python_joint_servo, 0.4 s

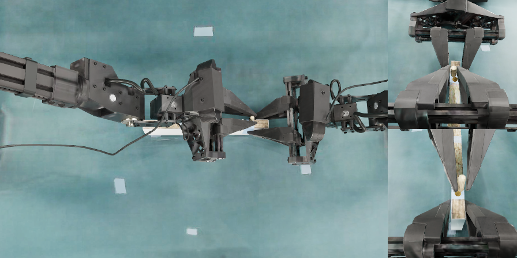R joints -1 17 69 -1 -61 2, 3 -107 43, -1 91 -41, 100 1 -1, 16. L joints 0 26 26 -2 -24 0, 5 -88 82, 2 -89 -46, -100 -3 1, 6. Camera -170 3 809, 21 0 -98, 0 -100 0
right.servo_j([-0.024, 0.291, 1.197, -0.025, -1.058, 0.031])
right.gripper.move(0.016)
left.servo_j([0.000, 0.450, 0.452, -0.035, -0.417, 0.006])
left.gripper.move(0.006)

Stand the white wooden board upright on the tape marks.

right.gripper.move(0.000)
left.servo_j([-0.005, 0.467, 0.454, -0.043, -0.436, 0.015])
left.gripper.move(0.000)
